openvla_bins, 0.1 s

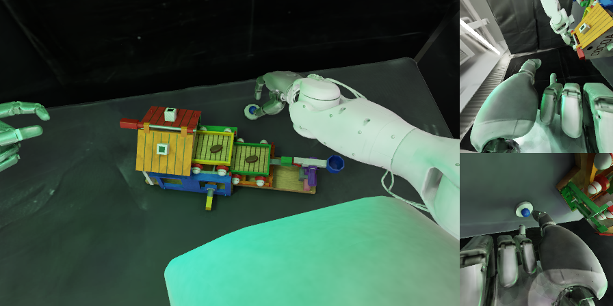R 73 -124 886, -38 34 86, -14 90 -42, 34, tips -48 -73 199, -45 -115 199, -25 -78 97, -5 -81 92, 14 -86 82. L -304 -43 555, 98 -9 19, -20 -50 84, 39, tips -49 71 197, -48 119 197, -27 76 99, -5 78 94, 13 84 84. Camera 799, 0 -42 -91

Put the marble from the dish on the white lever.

127 129 130 128 128 128 96 128 128 128 128 128 128 128 128 128 128 128 128 128 128 128 128 128 128 128 128 128 108 128 128 128 128 128 128 128 128 128 128 128 128 128 128 128
